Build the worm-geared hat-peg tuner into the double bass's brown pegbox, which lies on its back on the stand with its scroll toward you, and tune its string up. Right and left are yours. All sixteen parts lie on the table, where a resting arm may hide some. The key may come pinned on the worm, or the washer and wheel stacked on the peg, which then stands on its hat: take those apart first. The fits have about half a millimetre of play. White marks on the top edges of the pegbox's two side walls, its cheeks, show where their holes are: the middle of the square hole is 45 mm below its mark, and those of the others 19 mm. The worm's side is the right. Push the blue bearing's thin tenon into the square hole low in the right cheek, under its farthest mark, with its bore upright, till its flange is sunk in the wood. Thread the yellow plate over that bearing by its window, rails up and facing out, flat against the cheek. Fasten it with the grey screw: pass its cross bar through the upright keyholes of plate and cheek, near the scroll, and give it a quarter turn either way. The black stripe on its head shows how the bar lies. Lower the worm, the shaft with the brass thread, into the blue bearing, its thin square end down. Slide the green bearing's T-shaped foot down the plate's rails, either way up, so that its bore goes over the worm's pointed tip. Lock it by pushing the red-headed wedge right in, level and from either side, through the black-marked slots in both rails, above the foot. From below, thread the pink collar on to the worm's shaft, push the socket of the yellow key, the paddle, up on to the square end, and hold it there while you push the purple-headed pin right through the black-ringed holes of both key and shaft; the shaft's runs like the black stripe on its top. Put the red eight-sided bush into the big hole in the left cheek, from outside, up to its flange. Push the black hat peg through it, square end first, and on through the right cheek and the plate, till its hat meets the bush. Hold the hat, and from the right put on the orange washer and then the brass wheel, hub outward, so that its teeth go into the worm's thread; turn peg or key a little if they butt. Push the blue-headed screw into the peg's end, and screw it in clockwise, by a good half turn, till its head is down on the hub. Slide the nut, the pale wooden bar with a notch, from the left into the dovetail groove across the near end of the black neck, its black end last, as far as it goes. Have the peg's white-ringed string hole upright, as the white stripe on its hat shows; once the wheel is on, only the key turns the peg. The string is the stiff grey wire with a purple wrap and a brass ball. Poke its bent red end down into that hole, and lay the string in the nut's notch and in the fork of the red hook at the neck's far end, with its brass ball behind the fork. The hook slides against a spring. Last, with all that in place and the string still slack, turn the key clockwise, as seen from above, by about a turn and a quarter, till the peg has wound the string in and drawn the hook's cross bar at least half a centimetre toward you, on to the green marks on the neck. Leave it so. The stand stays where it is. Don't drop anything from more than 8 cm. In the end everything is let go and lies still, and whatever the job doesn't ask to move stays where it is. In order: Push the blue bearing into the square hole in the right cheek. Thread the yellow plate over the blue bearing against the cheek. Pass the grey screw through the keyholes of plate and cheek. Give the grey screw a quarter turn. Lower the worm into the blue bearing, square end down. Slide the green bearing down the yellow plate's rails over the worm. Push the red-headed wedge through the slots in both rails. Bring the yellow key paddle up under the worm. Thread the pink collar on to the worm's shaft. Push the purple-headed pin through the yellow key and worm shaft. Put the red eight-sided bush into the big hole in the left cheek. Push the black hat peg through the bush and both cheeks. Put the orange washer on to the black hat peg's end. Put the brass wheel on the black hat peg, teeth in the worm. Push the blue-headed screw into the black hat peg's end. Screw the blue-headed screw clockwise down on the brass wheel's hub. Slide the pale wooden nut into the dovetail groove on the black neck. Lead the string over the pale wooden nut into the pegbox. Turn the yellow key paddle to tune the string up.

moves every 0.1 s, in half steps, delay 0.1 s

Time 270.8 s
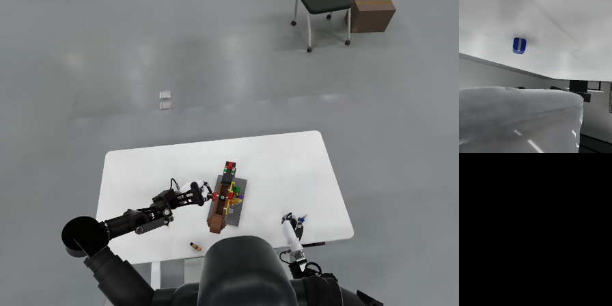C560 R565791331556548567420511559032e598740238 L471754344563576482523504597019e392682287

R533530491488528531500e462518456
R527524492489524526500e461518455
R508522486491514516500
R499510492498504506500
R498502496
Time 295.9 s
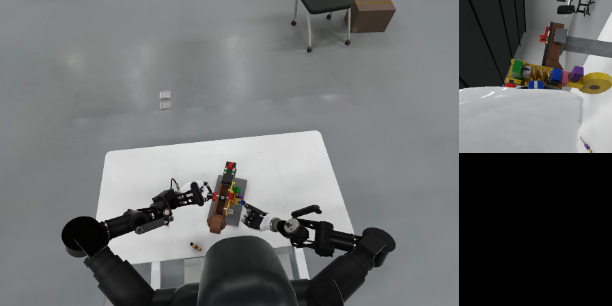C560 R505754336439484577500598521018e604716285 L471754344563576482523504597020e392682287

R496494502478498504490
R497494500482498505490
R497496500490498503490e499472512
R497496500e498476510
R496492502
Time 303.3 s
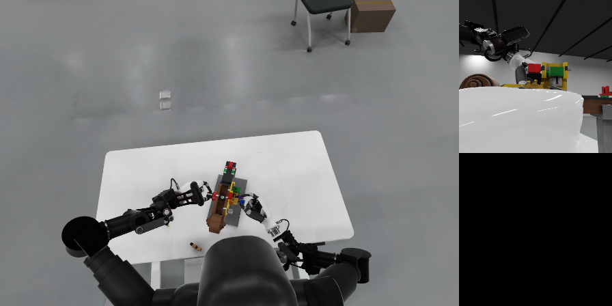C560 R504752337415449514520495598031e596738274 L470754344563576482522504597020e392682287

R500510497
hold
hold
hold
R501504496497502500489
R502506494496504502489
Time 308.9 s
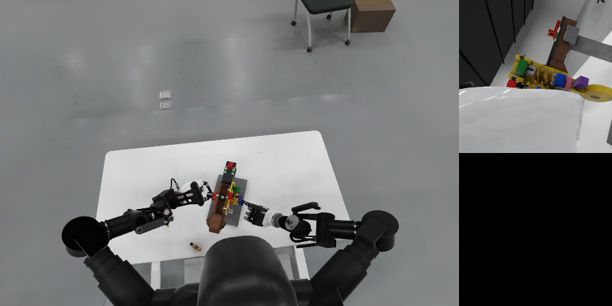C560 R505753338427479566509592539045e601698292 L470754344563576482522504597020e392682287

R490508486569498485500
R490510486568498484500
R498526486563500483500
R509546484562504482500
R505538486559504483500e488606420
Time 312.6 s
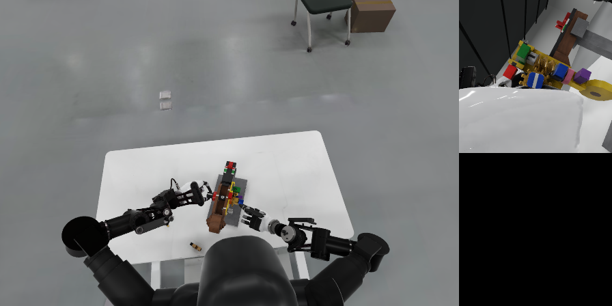C560 R502756334426479565508592538007e602721283 L470754344563576482522504597020e392682287

R502474521448502515500
R502480521451502514500
R502482521451502514500
R503480524455502512500
R502480526460502511500
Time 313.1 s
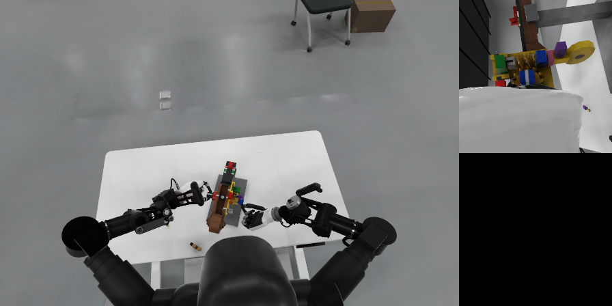C560 R503756334427510567496598481000e601706292 L470754344563576482523504597020e392682287

R499480526469502510500
R499482526474502509500
R499484526491502506500
R499486526506502502500
R499488519509502501500
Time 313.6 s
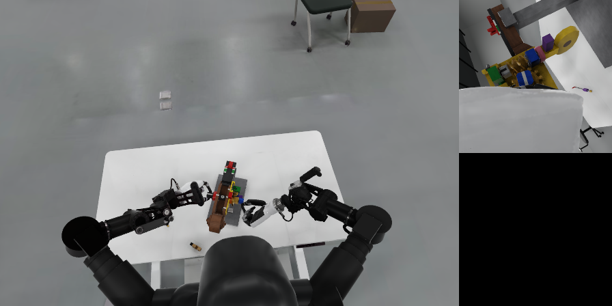C560 R503755334426524562490588454000e597697297 L471754344563576482522504597020e392682287

R499488519506502502500
R499488519506502502500
R499488519506502502500
R499490519506504502500
R499490519508504503500
R499490519508502503500
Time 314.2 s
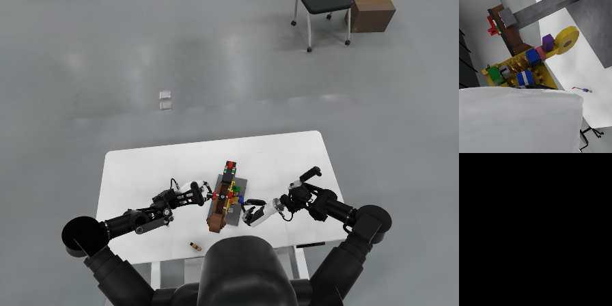C560 R503755334426524563490588454000e596697297 L471754344563576482522504597020e392682287

R499490519506502502500
R499488519506502502500
R499490519506502502500
R499490519506502502500
R510496507503502502500
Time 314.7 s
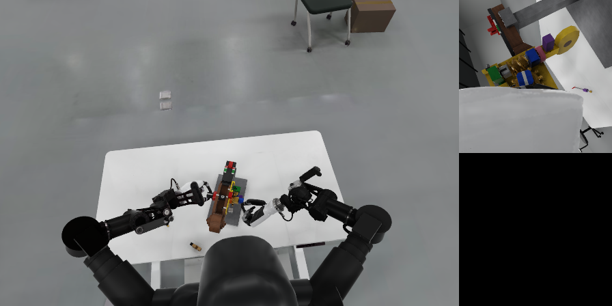C560 R503755334426524562490588454000e597697297 L471754344563576482523504597020e392682287

R519502494500500500500
R518502495500500500540
R506500499500500500540e501488498
R498496499500500503533e498490503
R492488504505498503515
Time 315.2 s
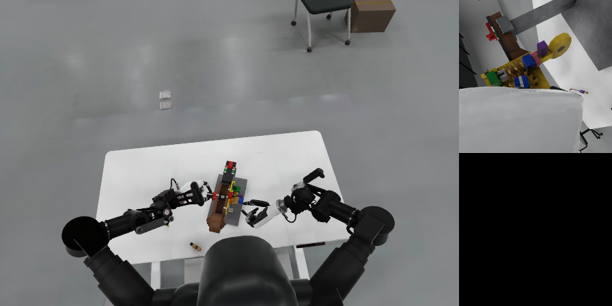C560 R506757333427526563491588453036e598696296 L471754344563576482523504597020e392682287

R492486504505498503507
R490488503
R490488503
R492488501
R492490501
R492490501
R492490501
R492490501
R492490501
R492490501
R492490501
R492490501
R492490501
R492490501
R492490501
R492490501
R492490501
R491476516517500504500
R488462531532500503500
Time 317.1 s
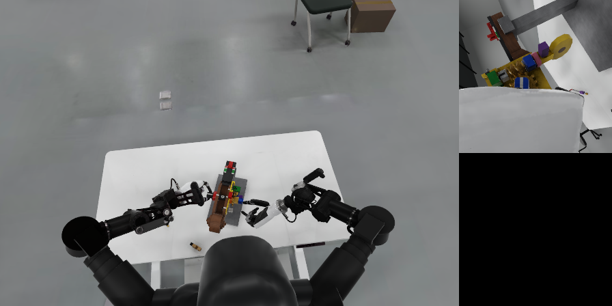C560 R506757334427525563492589455044e598694296 L471754344563576482523504597020e392682287

R486464527547500499500
R484472513558498494500e508474489
R482474505566498493500e507478490
R479472502572496492500
R476476495571496494500
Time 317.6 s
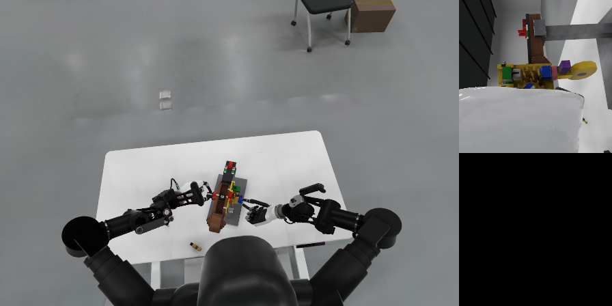C560 R506754338428500570501600501044e600692293 L470754344563576482523504597020e392682287

R486494488565498487500
R493506485564498486500
R492504487565498487500
R492508484561500487500
R490510486561498487500
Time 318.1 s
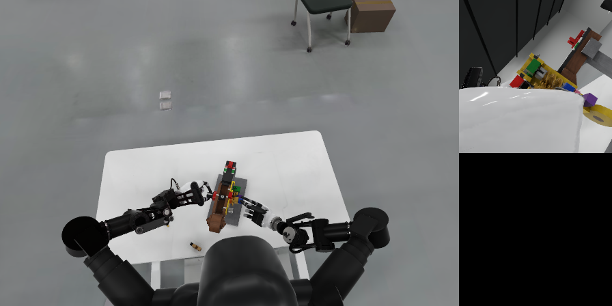C560 R504750339425465557513576563044e598702294 L470754344563576482523504597020e392682287

R493518485561500487500
R510544485556506483500e504640417
R505542486548506487500
R502536490542504488500
R499522494539502490500
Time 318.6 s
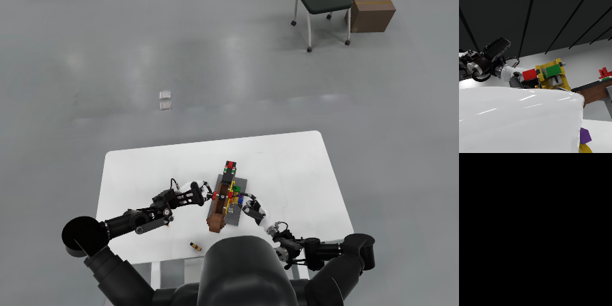C560 R503750338420448530519526595044e598729283 L470754344563576482523504597020e392682287

R498518499534502490500
R498514499516502494500
R500512497e496516485
R501504498
R501506498
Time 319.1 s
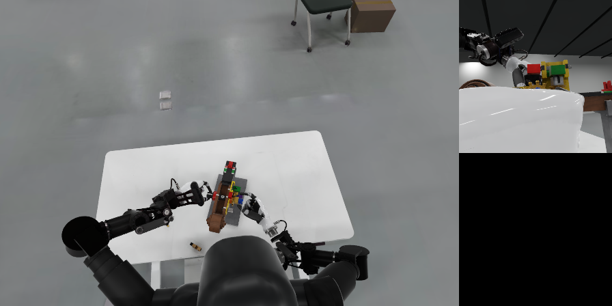C560 R502752337418447521521506598044e595737277 L470754344563576482523504597020e392682287

hold
hold
hold
hold
hold
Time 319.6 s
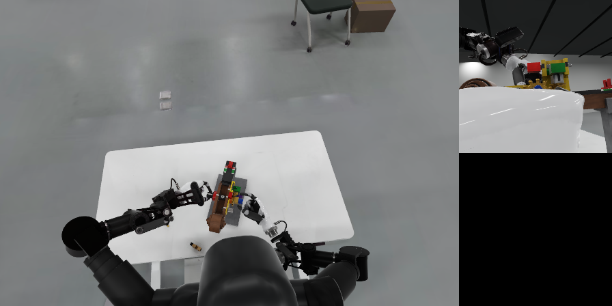C560 R502752337417448521521507598044e595738276 L471754344563576482523504597020e392682287

R503506500498500499485
R506514499495502497485
R504510501497502498494
Re500508486
Re500506486
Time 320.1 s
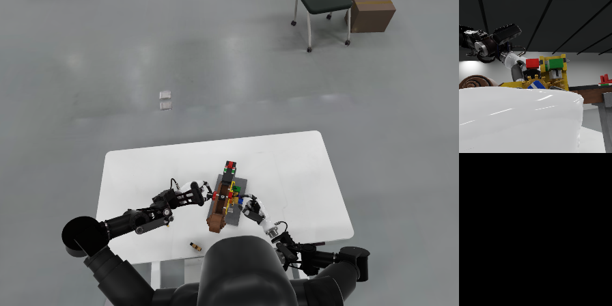C560 R503754338417449522522507597034e596738276 L471754344563576482523504597020e392682287

R501506496
hold
hold
hold
hold
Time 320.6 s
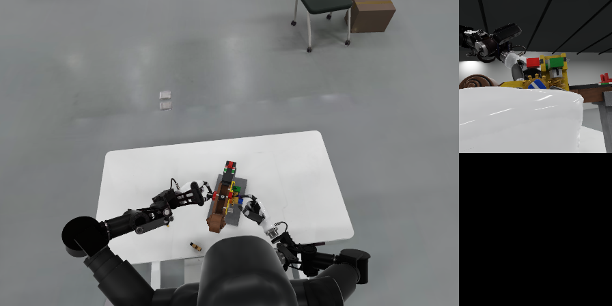C560 R503754337417449523522508597034e596739274 L471754344563576482523504597020e392682287

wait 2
R500500500500500500468
R500498500500500500468
R500498500488500504482
R500498500474500506482e508504474
R498498499465498507482e511504471
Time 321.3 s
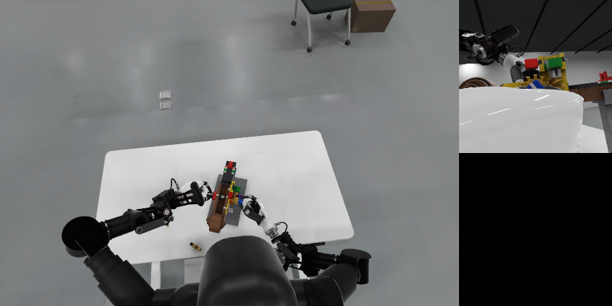C560 R503754338418449526521515597021e596738274 L471754344563576482523504597020e392682287

R498502496459500510490
R498500496456500510490
R498498499453500511490
R498498499453498511490
R497496498454498509490
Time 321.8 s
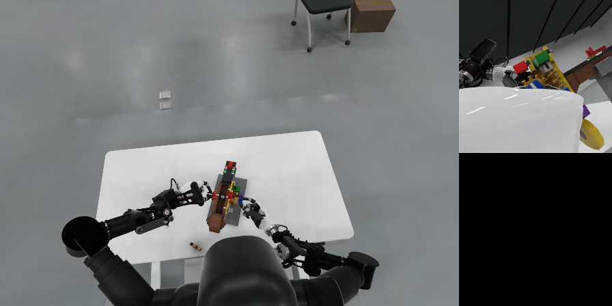C560 R503754338423456546518554582021e599736272 L471754344563576482523504597020e392682287

R498496499454498509490
R498496499454498509490
R499494502461498507490e512424560
R499494502465498505490e507440542
R499494502469498505490
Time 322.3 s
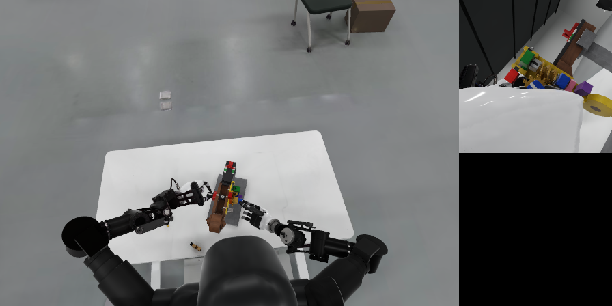C560 R503754338427471562511584552021e602724282 L471754344563576482523504597020e392682287

R497496500472498505490
R498498499478498504490e501464520
R497496500482498505490
R497496500490498503490
hold
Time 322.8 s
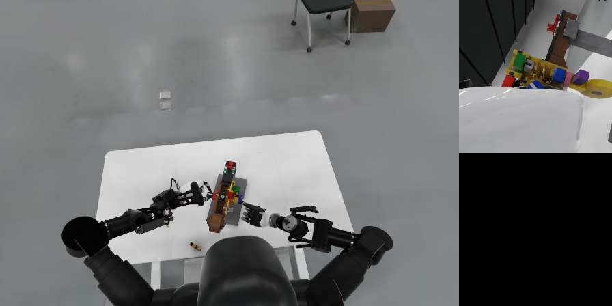C560 R503754338427482566507594533021e602716286 L471754344563576482523504597020e392682287

hold
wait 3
R498498499494500501490
R498498499489500502490
R498498499483498503490
R498498499479498505490e500462517
